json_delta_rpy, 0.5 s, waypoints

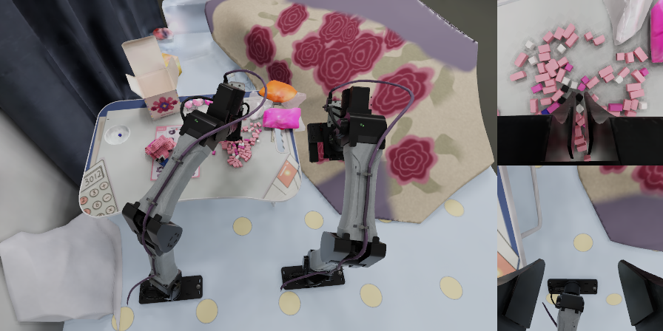R 274 -276 27, 45 1 -89, -2 -100 -2, 87. L 396 -11 23, 69 -19 -70, -27 -96 0, 9. Camera -116 -25 702, 49 -3 -87, -9 -100 -2

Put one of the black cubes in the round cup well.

{"right": {"position": {"x": -0.1, "y": 0.1, "z": 0.1}}, "left": {"position": {"x": 5.2, "y": 2.2, "z": 51.1}, "rotation": {"roll": -4.3, "pitch": -6.7, "yaw": 0.8}, "grip": 0.04}}
